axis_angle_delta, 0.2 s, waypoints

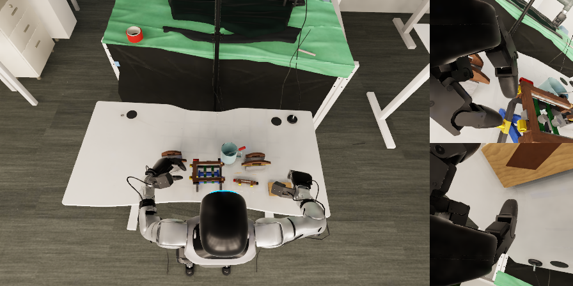R 262 -340 37, 1 1 -100, 100 0 1, 70, tips -1 40 133, -4 124 128, -44 44 62. L 288 149 130, -4 -73 -68, -89 34 -31, 23, tips 17 -66 129, 16 -93 132, -33 -36 59. Camera -133 37 1129, 50 -3 -87, -1 -100 2

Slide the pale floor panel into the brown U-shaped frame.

right position: -0.4 -0.3 -0.2; rotation: -0.66 0.69 -0.28 0.9; gripper: 7.6; thumb: 0.0 0.1 0.0; index: 0.0 0.0 0.0
left position: 0.1 0.0 0.5; rotation: -0.65 -0.76 -0.09 1.2; gripper: 3.0; thumb: 0.0 -0.1 0.0; index: 0.0 0.0 0.0
